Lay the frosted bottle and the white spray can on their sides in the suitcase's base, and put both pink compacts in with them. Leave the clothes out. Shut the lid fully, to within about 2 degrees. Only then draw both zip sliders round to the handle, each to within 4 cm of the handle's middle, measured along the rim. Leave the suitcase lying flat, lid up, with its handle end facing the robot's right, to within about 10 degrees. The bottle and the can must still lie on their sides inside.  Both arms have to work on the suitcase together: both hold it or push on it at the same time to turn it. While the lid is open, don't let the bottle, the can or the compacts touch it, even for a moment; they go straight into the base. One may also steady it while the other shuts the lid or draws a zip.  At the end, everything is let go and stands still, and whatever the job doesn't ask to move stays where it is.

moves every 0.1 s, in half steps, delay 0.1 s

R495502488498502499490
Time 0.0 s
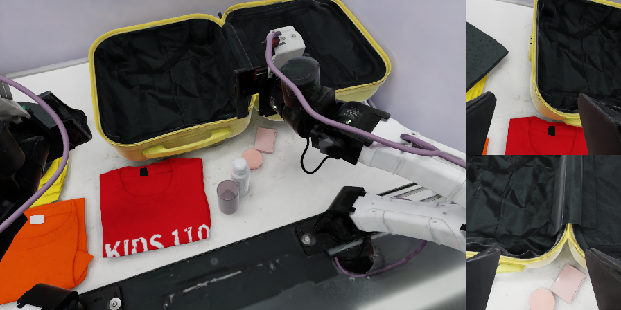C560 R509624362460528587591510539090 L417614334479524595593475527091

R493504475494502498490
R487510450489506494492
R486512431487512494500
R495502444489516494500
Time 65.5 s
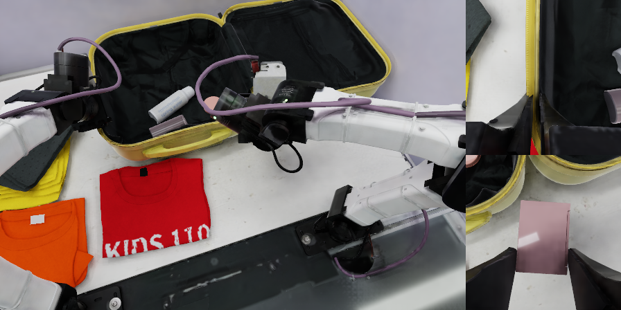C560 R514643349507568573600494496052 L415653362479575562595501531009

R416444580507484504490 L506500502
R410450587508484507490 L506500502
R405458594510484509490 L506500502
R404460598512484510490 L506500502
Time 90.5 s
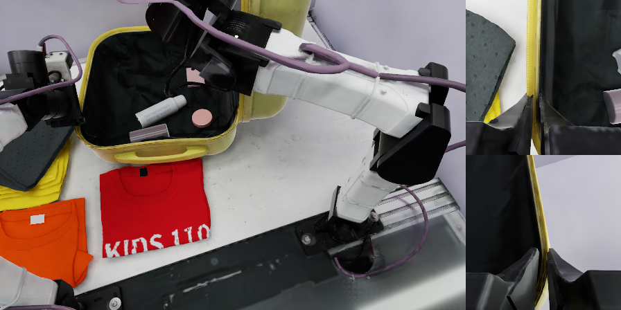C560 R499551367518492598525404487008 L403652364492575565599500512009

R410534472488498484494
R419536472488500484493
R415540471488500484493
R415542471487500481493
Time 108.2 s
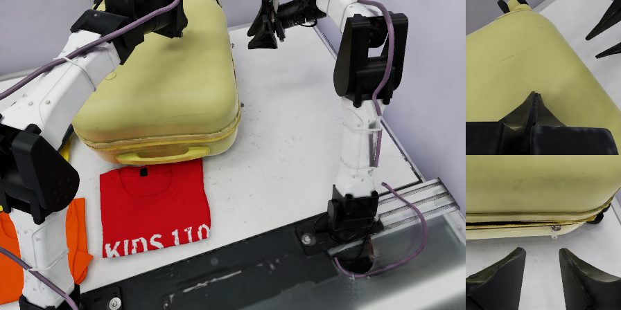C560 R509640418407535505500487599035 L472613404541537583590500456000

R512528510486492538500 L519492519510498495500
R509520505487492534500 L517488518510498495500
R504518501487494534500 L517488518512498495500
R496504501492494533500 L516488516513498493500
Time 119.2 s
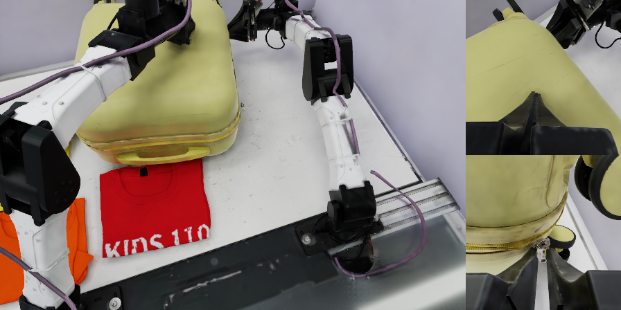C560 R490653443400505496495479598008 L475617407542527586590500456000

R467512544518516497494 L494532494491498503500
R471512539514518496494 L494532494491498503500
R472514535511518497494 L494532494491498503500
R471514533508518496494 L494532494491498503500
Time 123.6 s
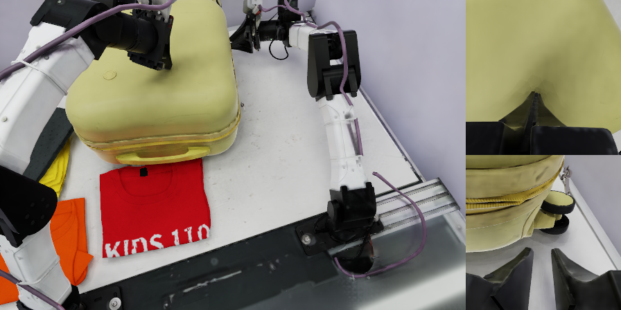C560 R496662444402515511507478597018 L464618373536572560588495454000

R552442403499486504500 L477440499520494504500
R550444396497488503500 L482448511525494502500
R547434399501488504500 L487456521525494500500
R545432399501490504500 L490464531527492500500
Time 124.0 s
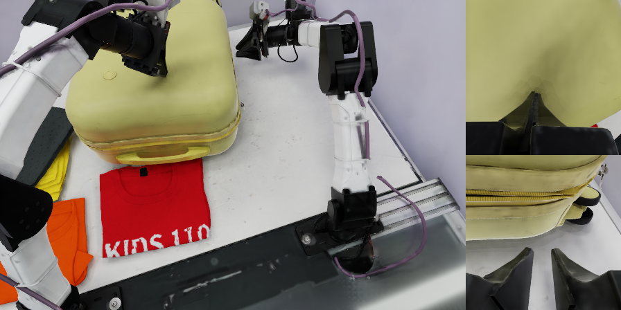C560 R501661431402520508505483598018 L463619369534575557588495453000

R542432402501492504500 L494472538527492500500
R540438401501494504500 L496480541527492500500
R539446403499496504500 L495488542525492500500
R538450405499496504500 L496492545525492500500
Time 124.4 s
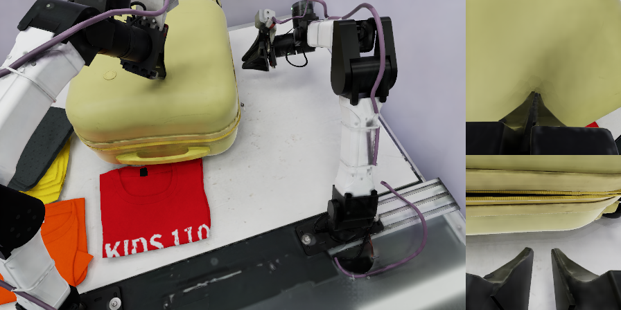C560 R506659414403526505502488599018 L462619368535573558588495453000

R538450407499496504500 L496498545523492501500
R538452407498498506500 L496502545520492502500
R537452405498498506500 L496504545518492502500
R535454404496500505500 L496508545516492503500
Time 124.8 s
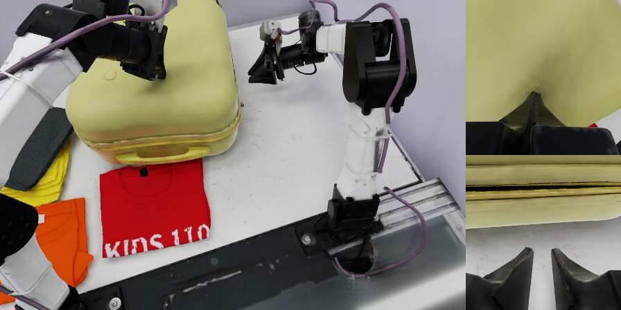C560 R509658402405530504501493600018 L462619368536572560588495453000

R533454408498500506500 L497510543516492503500
R532458407496500505500 L494510544516492503500
R529460408496500505500 L494510544515492505500
R527462414496500507500 L496510545513492504500
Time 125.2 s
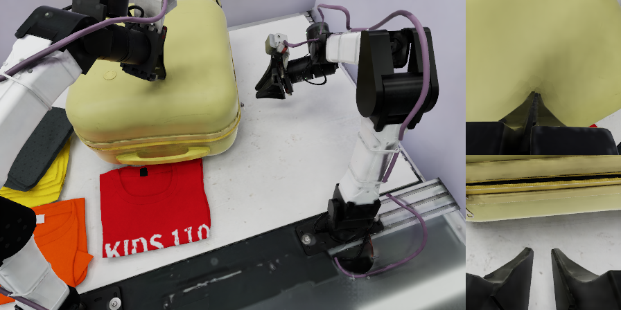C560 R514657387406535502501497600018 L462619368536571561588495453000

R520464437497500510500 L495510542513492504500
R513464447499500510500 L495510542513492504500
R506468456498500512500 L494510544513492504500
R502468454498502512500 L494510544513492504500
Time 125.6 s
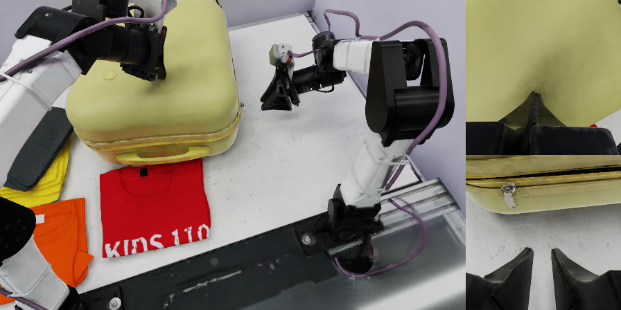C560 R516657377408539501501500600018 L462619368536571561588495453000

R500464460500502513500 L494510544513492504500
R498462474502502513500 L495510542513492504500
R493462483501502515500 L494510544513492504500
R490466486500502515500 L497510543513492504500
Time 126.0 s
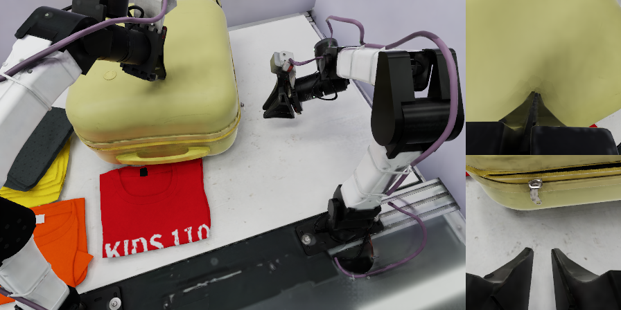C560 R517656371409540501502501600018 L462619368536571561588495453000

R484468484500502515500 L494510544513492504500
R481466486501500515500 L494510544513492504500
R479462493503500516500 L495510542513492504500
R477462499503500516500 L495510542513492504500
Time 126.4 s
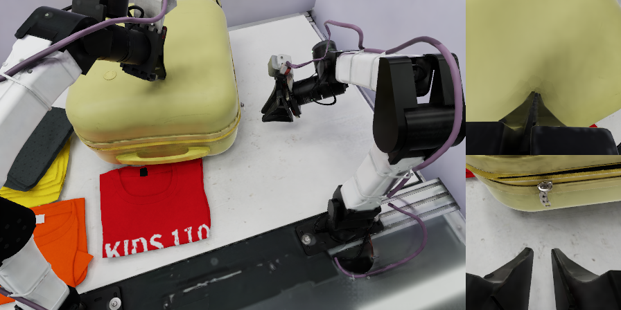C560 R516657369409541501502502600018 L462619368536571561588495453000

R483464501503502516500 L494510544513492504500
R487464500503500518500 L494510544513492504500
R493464502503500518500 L497510543513492504500
R493464502503500518500 L495510542513492504500
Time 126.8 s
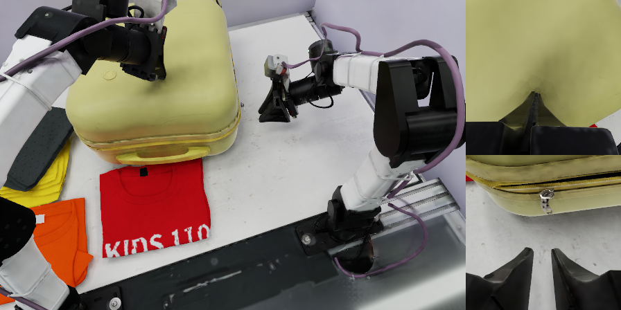C560 R514657369409542501503502600018 L462619368536571561588495453000

R493464502503500518500 L494510544513492504500
R494464500503500518500 L494510544513492504500
R494464498503498516500 L494510544513492504500
R491468495501498515500 L495510542513492504500
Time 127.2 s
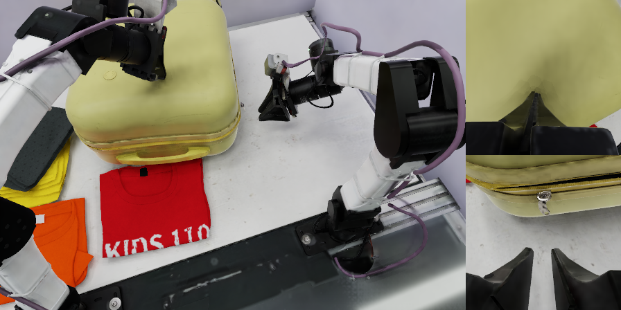C560 R514656369409541502503501600018 L462619368536571561588495453000

R491476495500496515500 L495510542513492504500
R493484496498498512500 L495510542513492504500
R497490497499498508500 L494510544513492504500
R499494497 L494510544513492504500
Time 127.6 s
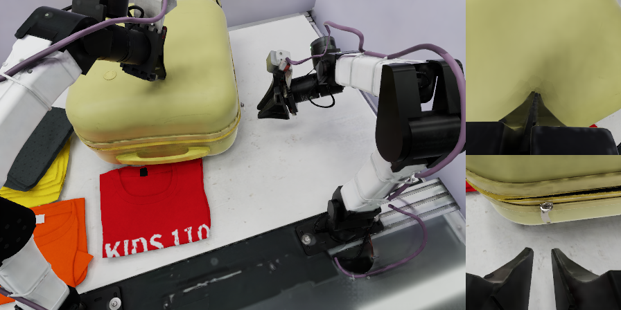C560 R513653369407536502502501600018 L462619368536571561588495453000

L494510544513492504500
L495510542513492504500
L495510542513492504500
L494510544513492504500
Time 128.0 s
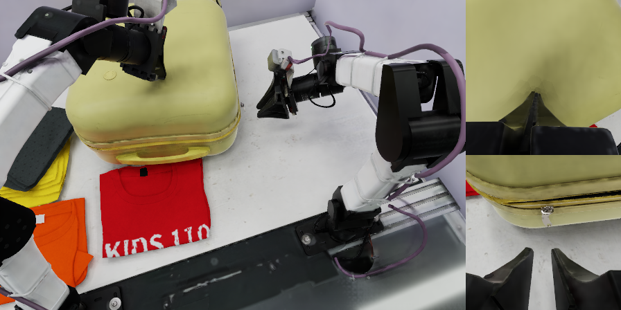C560 R513652369406534501502501600018 L462619368536571561588496453000

L494510544513492504500
L495510542513492504500
L495510542513492504500
L495510542513492504500
L495510542513492504500
R500500500 L500500500500500500500
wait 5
R497502501500500500516 L501500504
R494500505500500500516 L501502504
R486500506500500500512 L501506504
R481502509 L501510504
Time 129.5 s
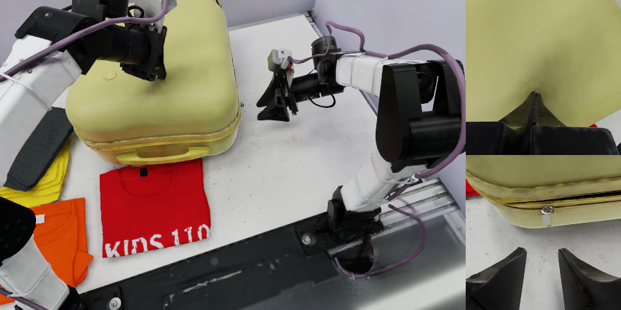C560 R513652369406534501502501600034 L462619368536571561588496453000

R472502510 L501514504
R470504509 L501516504
R472504510 L501518504
R481502513 L501520504
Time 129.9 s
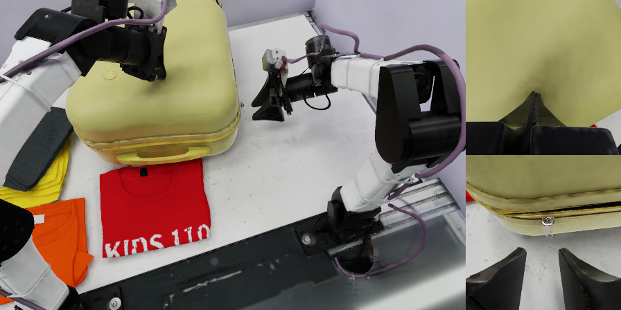C560 R509652369406534500501502600034 L462619368536570561588496453000

R484502512 L501520504
R484502512 L501522504
R481504509 L501522504
R481504509 L501522504
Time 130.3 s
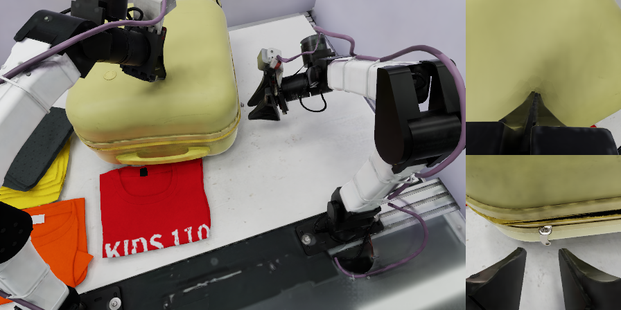C560 R507652369406534501501502600034 L462619368537569562588496453000

R484502510 L501522504
R491502510 L501522504
R493502508 L501522504
R496502507 L501522504
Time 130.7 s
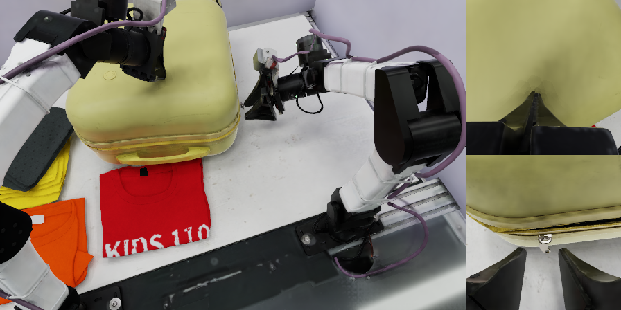C560 R505652369406534501501502600034 L462619368537569562588496453000

R496502507 L501522504
R496502507 L501522504
R496502505 L501522504
R499502504 L501522504
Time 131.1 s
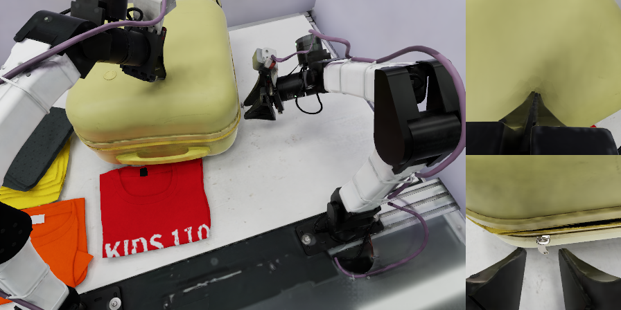C560 R505652370406534501502501600034 L462619368537569562588496453000

L501522504
L501522504
L501522504
L501522504
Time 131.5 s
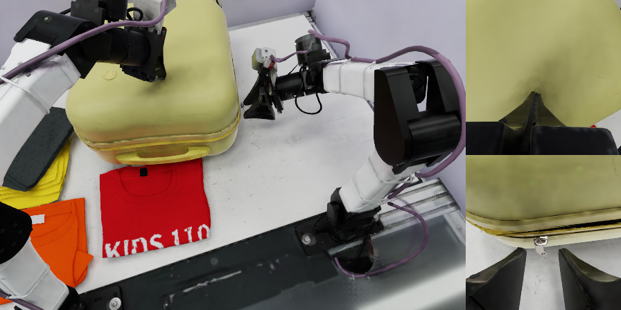C560 R505652370406534502502501600034 L462619368537569562588496453000

L501522504
L501522504
R500502500500500500466 L501524504
R500502500500500500466 L499524504
R500502500500500500478 L501526504
R499500502500500500493 L501528504
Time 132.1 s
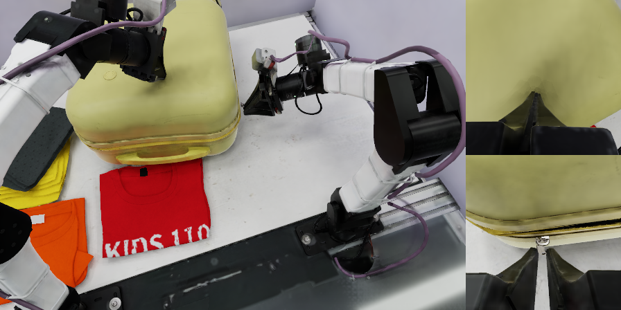C560 R505653370406534502502502600008 L462619368537569562588496453000

R499500502502500501494 L501530504
R499500502502500501494 L499530504
L499530504
L501530504
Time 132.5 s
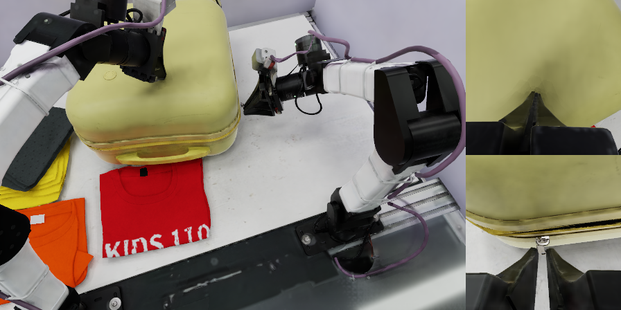C560 R505653370406534502502501600008 L462619368537569563588496453000

L501530504
L499530504
L499530504
L499530504
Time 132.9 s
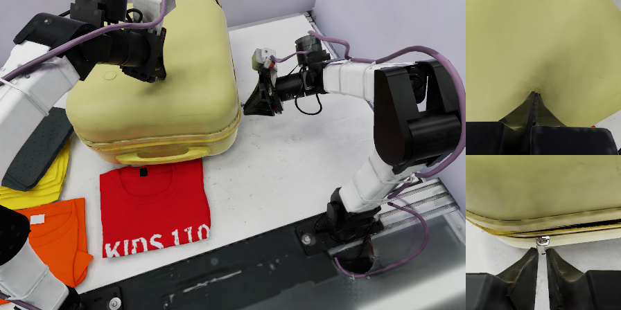C560 R504653370406534502502501600008 L462619368537569563588496453000

L501530504
L501530504
L499530504
L499530504
L499530504
L501530504
L499530504
L499530504
L499530504
R501502496500504500494 L501530504
R502502492501510498494 L499530504
R505502478501520498494 L499530504
R505506466496532499494 L501530504
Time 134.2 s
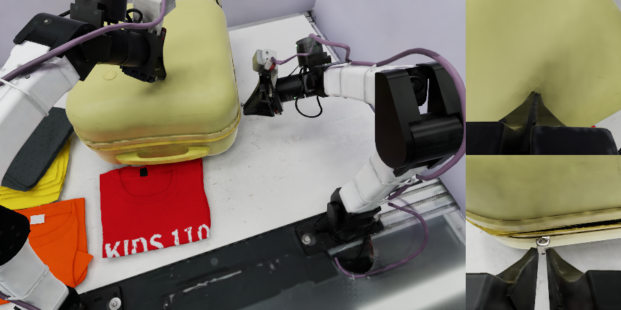C560 R504653370406533506505497600008 L462619368537569563588496452000

R504508449492542499494 L499530504
R503508438485552501494 L501530504
R499510437480556502494 L501530504
R494510439478560503494 L499530504
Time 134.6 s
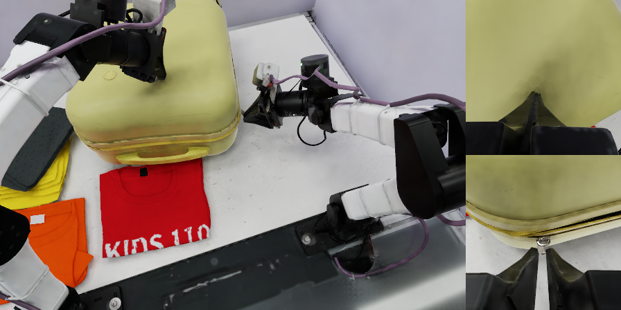C560 R504653363409533524522491597007 L462619368537569563588496452000

R489510442478562503494 L499530504
R484512445479564506494 L499530504
R475512446482564505494 L499532504
R470512449484566505494 L501530504
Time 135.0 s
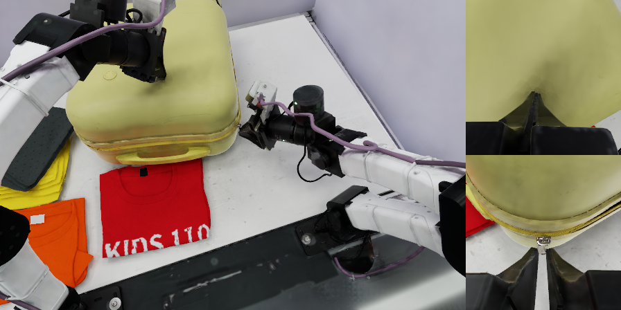C560 R501652353418533547547493588007 L462619368537568563588496452000

R463512457484568505494 L499530504
R461512463486570504494 L499530504
R457510472488570505494 L500530506
R451510476489568503494 L500530506
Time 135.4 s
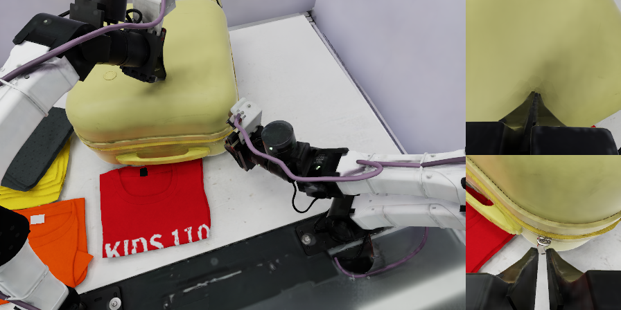C560 R493652344433532567569496572007 L462619368537569562588496452000

R447510481491564501494 L500530506
R442510484493560502494 L500530506
R440510485494552500494 L500530506
R435510486494544500494 L500530506
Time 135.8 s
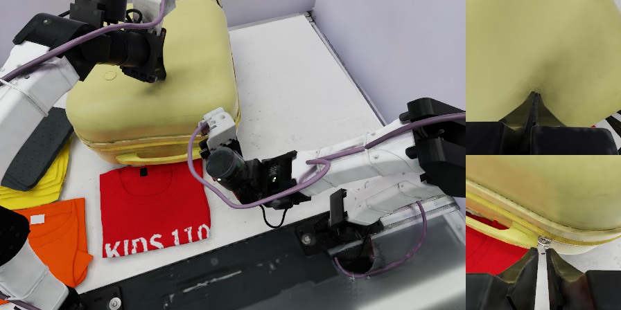C560 R481652341458532585589497545007 L462619368537569562588496452000

R431510485494532500494 L500530506
R428510481494522500494 L500530506
R429510480494512500494 L500530506
R431510478494506500494 L500530506
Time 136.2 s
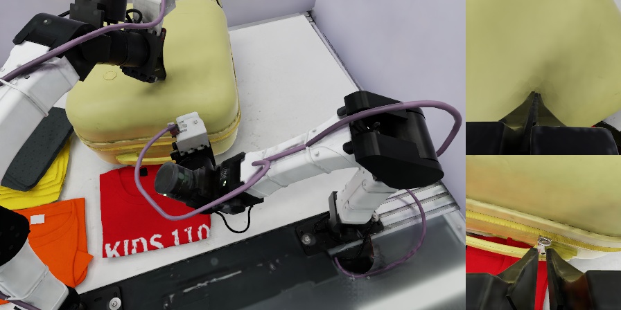C560 R472652341471531591595497531008 L462619368537569562588496452000

R438512478491500501494 L498530506
R454512479491496501494 L500530506
R457512478491494501494 L500530506
R459512478492494499494 L500530506
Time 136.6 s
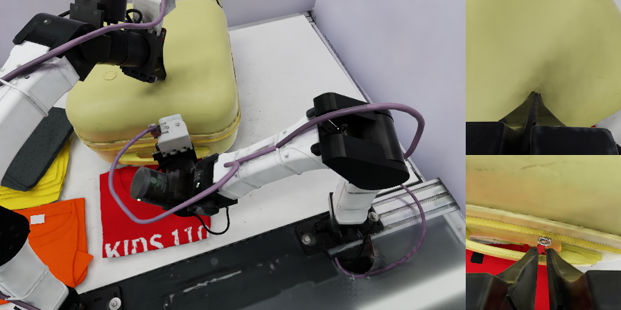C560 R465652341475530592596498527008 L462619368537569562588496452000

R457512478492494498494 L500530506
R457512478492492498494 L500530506
R461512477490492499494 L498530506
R467512479490492499494 L500530506
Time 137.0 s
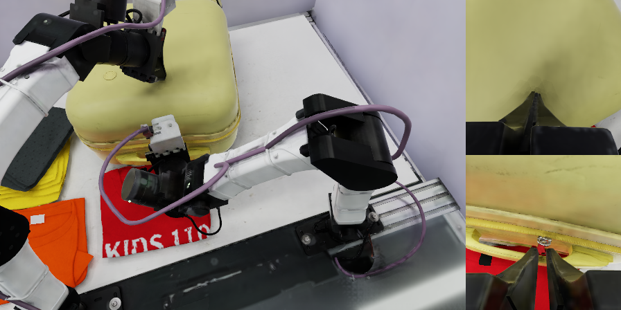C560 R462652340475530592596498527008 L462619368537569562588496452000

R467512477492492499494 L500530506
R465512478492492499494 L500530506
R465512478492492499494 L500530506
R467512477492492499494 L500530506
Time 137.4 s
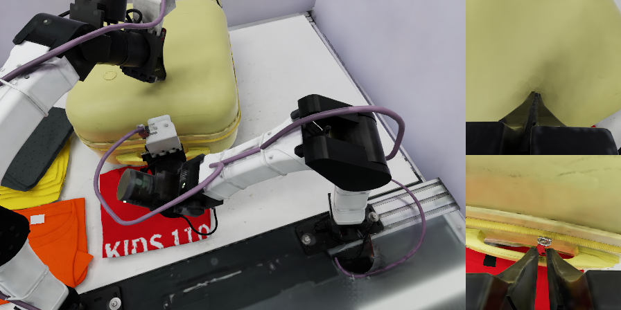C560 R460652340475530592596498526008 L462619368537569562588496452000

R473512479492492498494 L500530506
R478512478492492498494 L500530506
R479512479492492498494 L498530506
R479512479492492498494 L500530506
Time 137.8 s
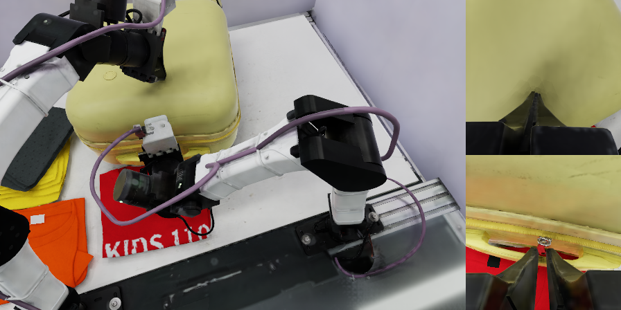C560 R459652340475530592596498526008 L462619368537569562588496452000

R479512479492492498494 L500530506
R481512479492492498494 L500530506
R485512481492492499494 L498530506
R489512482492492499494 L500530506
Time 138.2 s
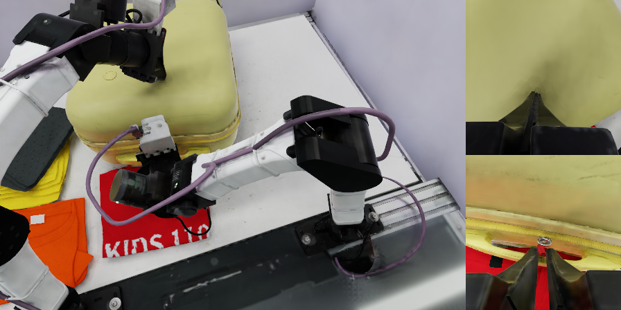C560 R458652340476531592596498526008 L462619368537569562588496452000

R491512482494492500494 L500530506
R491512482494492498494 L500530506
R491512482494492498494 L500530506
R491512482494492498494 L498530506
R491512482494492498494 L500530506
R493512483494492498494 L500530506
R491512482494492498494 L498530506
R491512482494492498494 L500530506
R491512482494492498494 L500530506
R493512483494492498494 L498530506
R493512483494492498536 L499522504
R493512483494492498536 L497514503
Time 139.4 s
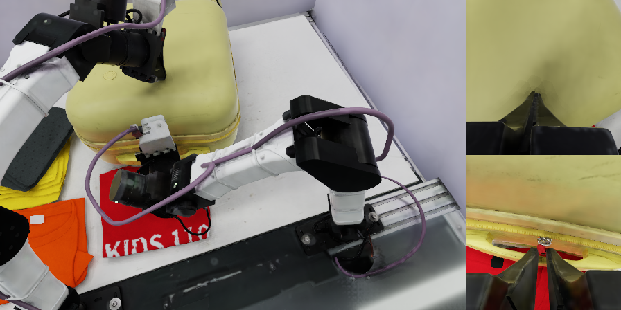C560 R457653340475531592596498527009 L462619368537569562588496452000

R494510486494494498531 L494496498
R514492521504508499500 L492476493
R526478538511516499500 L479454493497500501500
R528474532511516499500 L465434499
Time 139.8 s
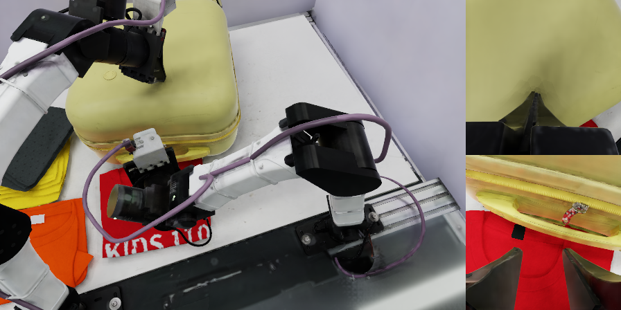C560 R453657332466539586593501536042 L462619364538573557587493451000

R527468508510514501500 L441424515516502495500
R526460491511512504500 L420414533528506490500
R523456493511510504500 L426412548537504489500
R523450488512510510500 L415410551545506491500
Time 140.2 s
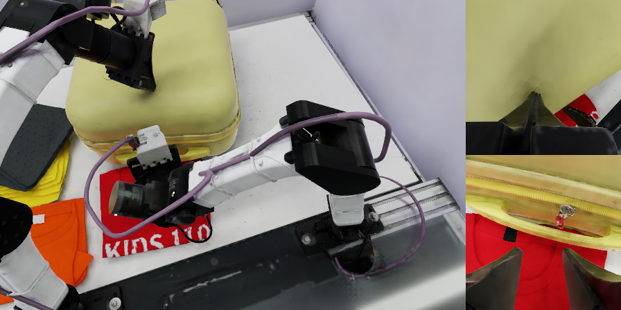C560 R455657332469540586594500534042 L456619360541578547585486449000

R523444488512512514500 L415410551551508491500
R523438486512514521500 L406410552556512488500
R521436494512514521500 L422410553555508492500
R517440499513516525500 L423412557561510492500
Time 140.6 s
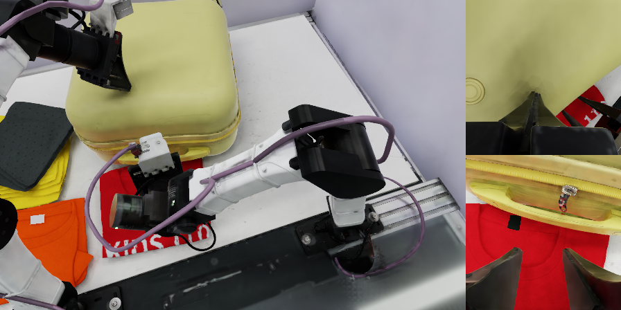C560 R456657327468540586594503534042 L443619360547576545583480448000

R515444505511516531500 L425412558563514493500
R514446502510518535500 L413414556566516491500
R515448505511516531500 L419416558562510497500
R517458507509516532500 L417420556566510498500
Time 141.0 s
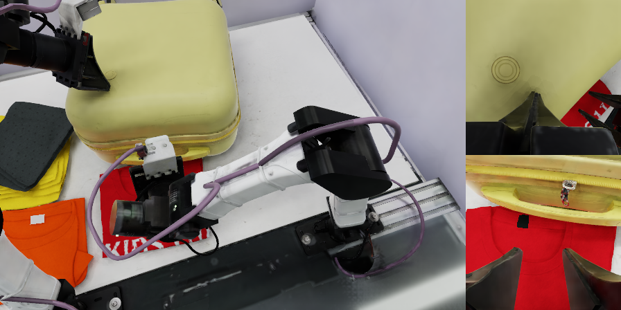C560 R455654325466538586594514531042 L433618360555569547579475443000

R517468512509518532500 L420424554567514500500
R517474514507518536500 L403430553570514499500
R515470513509516530500 L412430554564508503500
R515472513510518535500 L414442553566510504500
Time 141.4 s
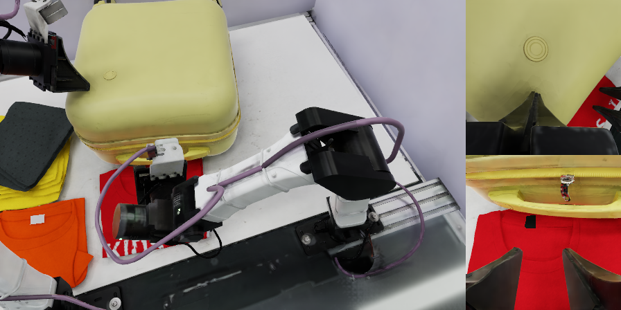C560 R455655324465537586593526526042 L422618360562560550574474439000

R513470512509518537500 L420454552566514504500
R513474512508520540500 L410468551567516500500
R513476511506520542500 L398482556569514501500
R511476512505520544500 L402496557571516501500
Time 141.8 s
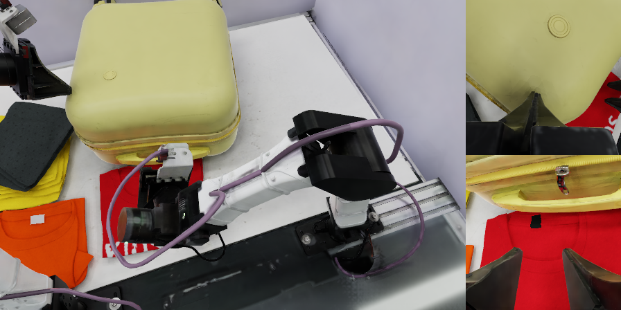C560 R454656323464534587590539522042 L412621360568551552570473434000

R513478512505520544500 L416504553570518503500
R513480512505520544500 L429512553572518504500
R512482514505522544500 L435518553572516506500
R512482514505522544500 L440524550571514508500
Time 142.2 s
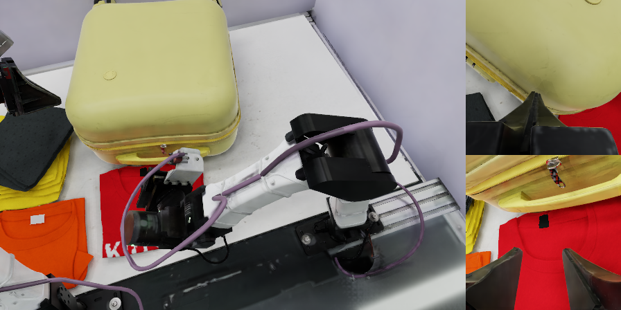C560 R453657323463532587582555515042 L403630360576538553564472429000

R513490512504522545500 L449526555568514509500
R515500513503524549500 L457530558568512509500
R515506513503524551500 L474516563563510514500
R515508513501526555500 L486504565560506517500
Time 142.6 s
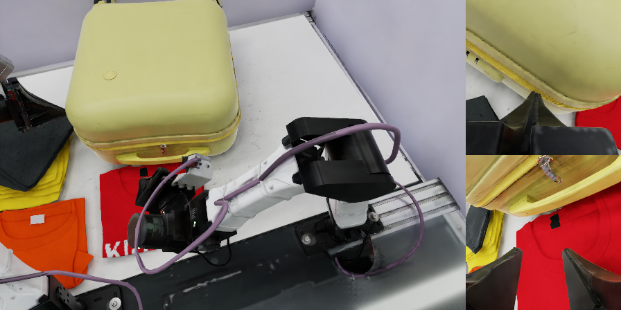C560 R452657323462528588569572507042 L400642362581525553558474423000

R513504525501528555500 L493478569556502522500
R512498535499528556500 L494462572552500523500
R511496550500530552500 L495448570550500522500
R512496562499530550500 L488436565547500523500
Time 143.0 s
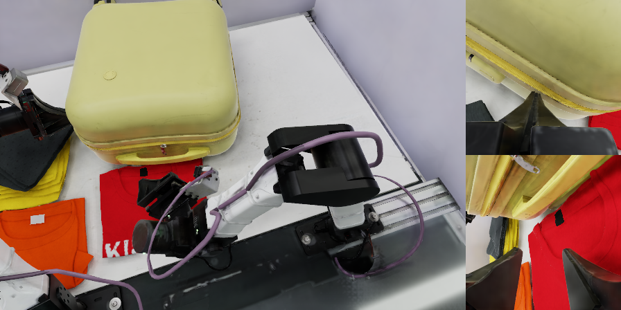C560 R450660323462524589549587498042 L402650364582521553557477421000

R513496571499530542500 L484432556546500521500
R516496570502526534500 L482430551544500520500
R519494552503520524500 L483430547544500520500
R516496543503516518500 L484430543544500520500
